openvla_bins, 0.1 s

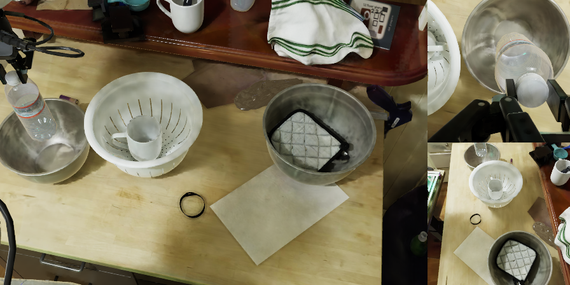R -385 -126 925, 1 55 83, -100 4 -1, 34. Camera 1025, 0 -55 -84

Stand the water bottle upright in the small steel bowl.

128 128 128 128 128 128 1
